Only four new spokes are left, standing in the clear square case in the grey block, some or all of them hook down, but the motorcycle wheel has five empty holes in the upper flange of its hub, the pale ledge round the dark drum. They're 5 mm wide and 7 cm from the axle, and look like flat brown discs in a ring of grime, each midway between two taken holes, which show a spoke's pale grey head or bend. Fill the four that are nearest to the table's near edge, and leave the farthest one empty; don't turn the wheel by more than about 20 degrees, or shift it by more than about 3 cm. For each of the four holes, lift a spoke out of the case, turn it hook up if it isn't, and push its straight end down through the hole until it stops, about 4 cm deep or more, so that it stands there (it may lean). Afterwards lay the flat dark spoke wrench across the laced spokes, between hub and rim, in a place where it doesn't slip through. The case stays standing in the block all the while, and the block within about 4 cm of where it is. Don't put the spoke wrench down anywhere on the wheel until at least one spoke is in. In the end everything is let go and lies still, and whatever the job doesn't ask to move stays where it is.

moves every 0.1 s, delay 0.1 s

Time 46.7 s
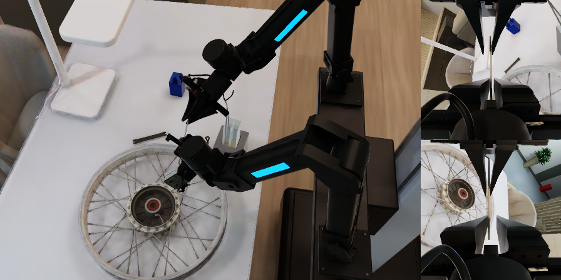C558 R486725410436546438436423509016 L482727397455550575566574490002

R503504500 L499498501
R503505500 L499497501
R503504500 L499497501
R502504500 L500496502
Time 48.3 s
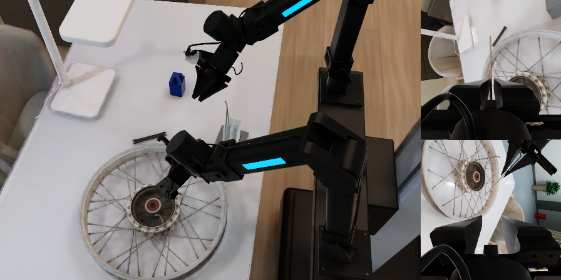C558 R494720425447558439457419460026 L475732388452573549565567464002

R516516514518475509500 L485511490470497503498
R518519513516473510500 L484511489469497503498
R518520513515472510500 L484510489469497503498
R518519512514472510500 L483509489469497503498
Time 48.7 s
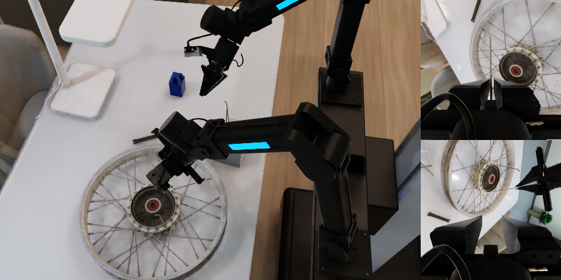C558 R498725432458566438488428431026 L469738385449585513564547439002

R518516512512472511500 L484508489470497502498
R518514512511472512500 L484508488470497502498
R519512511508472513500 L484507487469497503498
R520509509506471514500 L485507488469497503498
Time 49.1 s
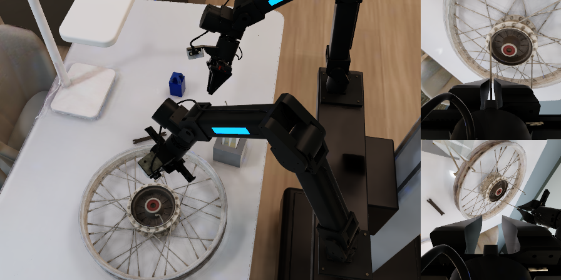C558 R502729437466570437518439423026 L464741382447583483564526428002

R520508508504471514500 L487509490472497503498
R520506508503471515500 L488510490474497503498
R520508507502472515500 L491514492482498502498
R520510507501472516500 L495517495489498502498
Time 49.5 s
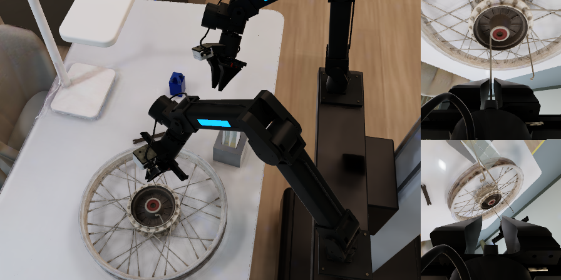C558 R507731443474569432555453431026 L459746380446571456565502424002

R519514506499473518500 L497514498496499501498
R518515505497475519500 L497509500
R518517504496476520500 L497502501
R518517504495476520500 L498501500
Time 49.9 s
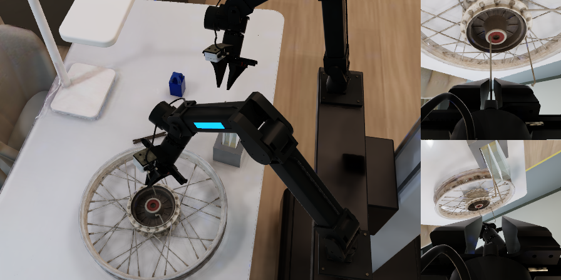C558 R511737447479565427583472451026 L459751379446569451565498424002

R515518499495480516500
R512519494495483512500
R508520487495490506500
R506521484496496502500
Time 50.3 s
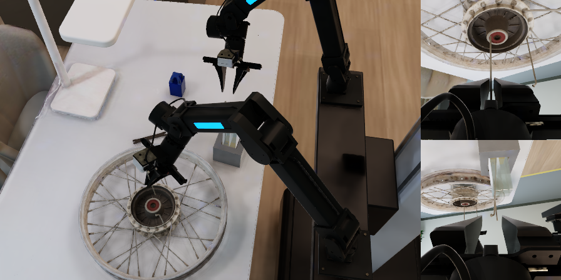C558 R514745448484560422596490473026 L458752379446568452565498424002

R504515484496499499500
R503510487496500497500
R504504490496500496500
R506501493496501496500
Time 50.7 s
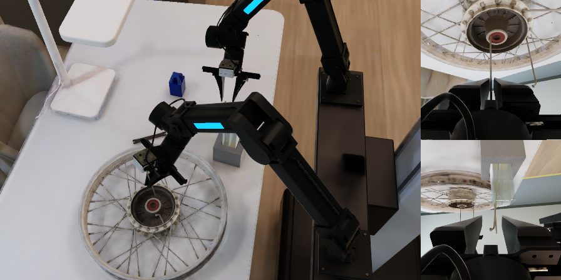C558 R513750445484560421597494476026 L458752379446568451565498424002

R508499494496501496500
R508499494496500495500
R506498495496500496500
R507498495496500496500
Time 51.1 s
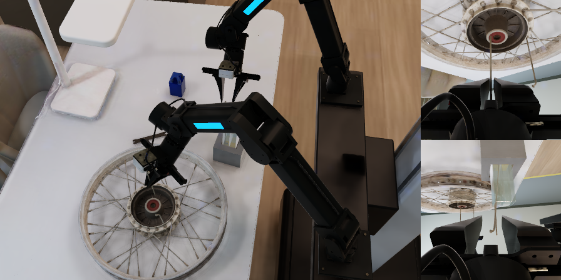C558 R514751445484559421597494476026 L458752379445568451565498424002

R506499495497500496500
R504500497498500497500
R502500498
hold
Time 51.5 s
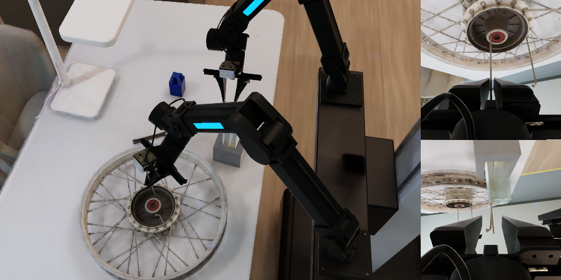C558 R515751443486558420597490476026 L458752379445568451565498424002

hold
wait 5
L501501507
L501503514
L503505518
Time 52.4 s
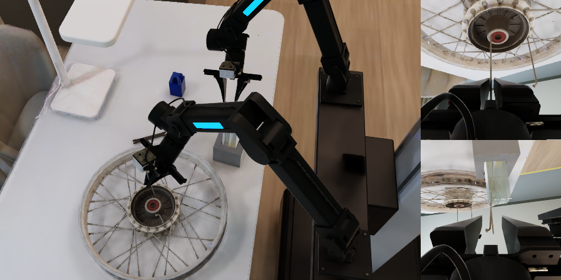C558 R515750443486557419597489476026 L458752380445568451566498425002

L504505517
L503504513
L502503509
L503503508
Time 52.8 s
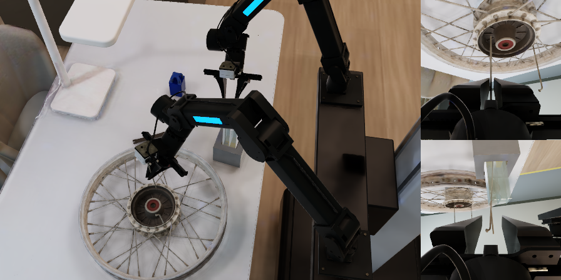C558 R515750443486557419597489476026 L458753386445568451566499424002

L503503508
L502502508
L502502508
L502502507
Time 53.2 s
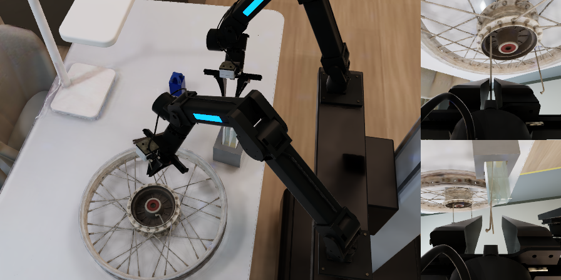C558 R515750443486557419597489476026 L459754388445568451566499425002

L502502504
L502501502
hold
hold
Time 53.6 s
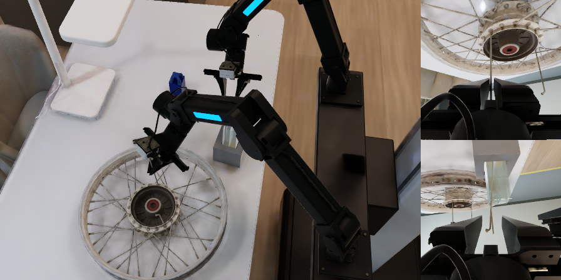C558 R515750443486557419597489476026 L459755389445568451566498425002

L501503501
L501505501
L501507503
L502507504
L502505504
L500503500
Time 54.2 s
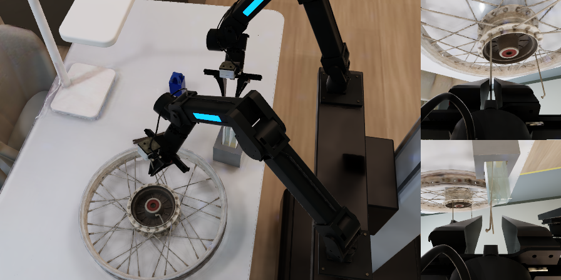C558 R515750443486557419597489476026 L460757390446568451566498425002

L497502496
L497502495
L501502499
L503502503
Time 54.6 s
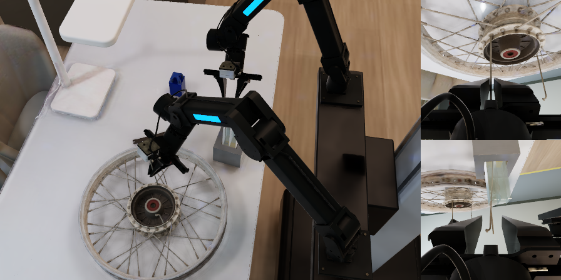C558 R515750443486557419597489476026 L459758389445568451566499425002

L504502505
L502502501
L499502496
L498502495
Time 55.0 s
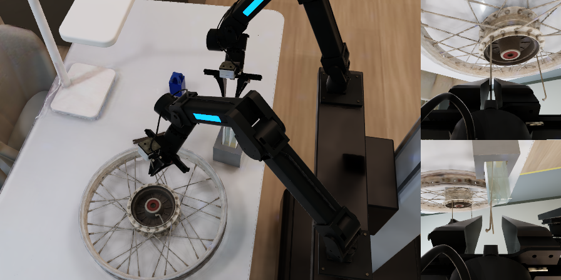C558 R515750443486557419597489476026 L459758390445568451566499424002

L501502499
L503502503
L504502503
L502502500
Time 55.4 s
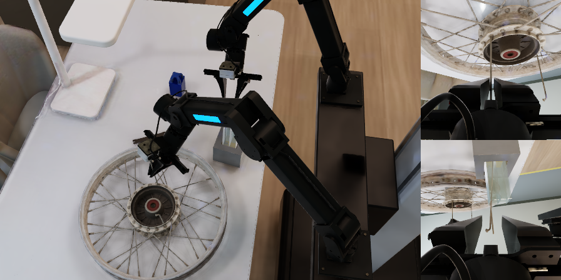C558 R515750443486557419597489476026 L459758390445567451566499425002

L499503497
L499503495
L501503500
L504503504
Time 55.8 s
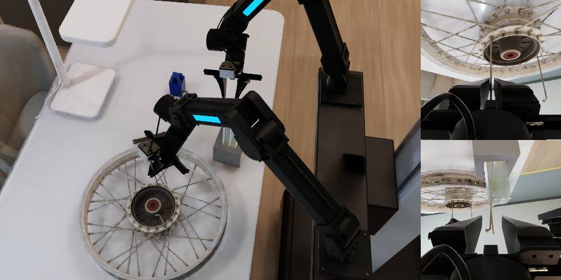C558 R515750443486557419597489476026 L459759390445567451566499425002

L503502504
L502502501
L499502497
L499502496
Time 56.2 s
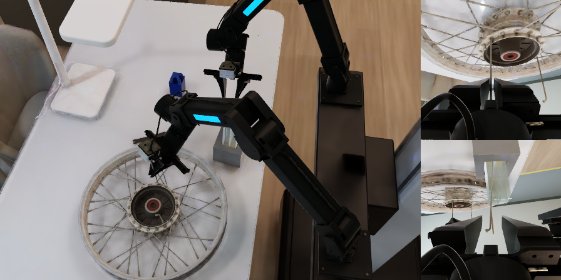C558 R515750443486557419597489476026 L459759390445567451566499425002

L501503498
L502504501
L502506501
L502509501
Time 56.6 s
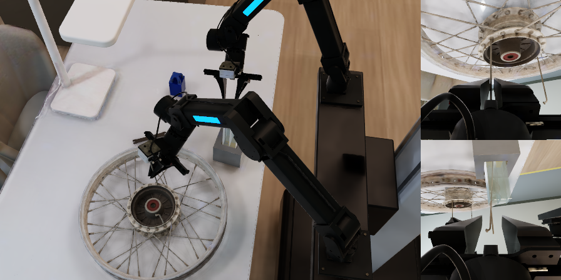C558 R515750443486557419597489476026 L459760390445567451566499425002

L502509501
L501508501
L501508501
L501508501
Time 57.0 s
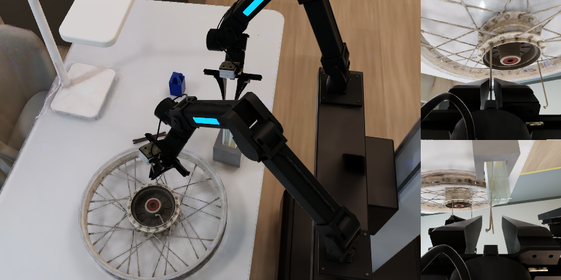C558 R515750443486557419597489476026 L459762390445568451566498425002

L501508501
L501509501
L501508501
L501508501
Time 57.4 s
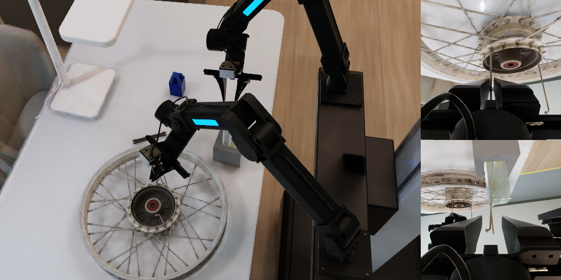C558 R515750443486557419597489476026 L459765390445568451566498425002

L501509501
L501508501
L501508501
L500507501
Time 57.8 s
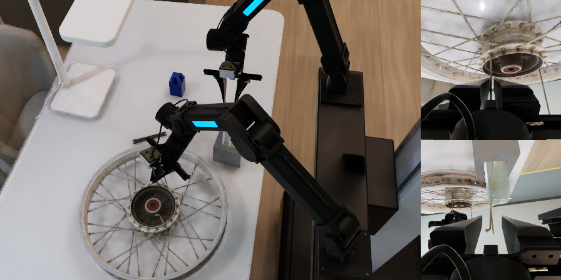C558 R515750443486557419597489476026 L459768390445568451566498425002

L500507501
L501506501
L501505501
L500505501
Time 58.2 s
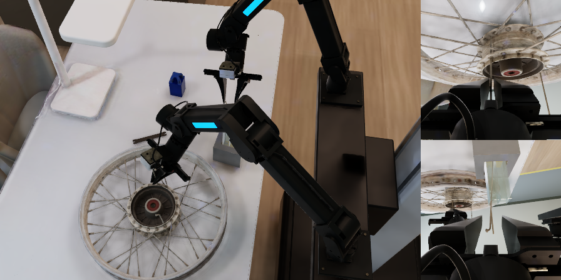C558 R515750443486557419597489476026 L459770390445568451566498425002

L500506501
L501507501
L501508501
L501510501
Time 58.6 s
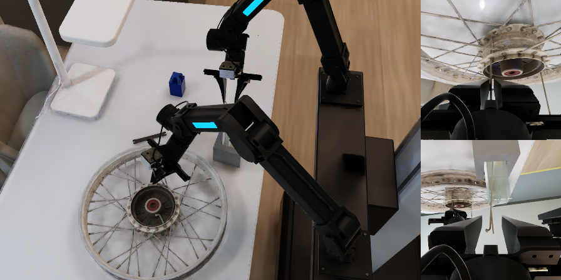C558 R515750443486557419597489476026 L459770390445567450566498424002

L500500500500500500498
hold
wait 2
R499503496 L500501500500500500524
R499506492 L500501500500500500524
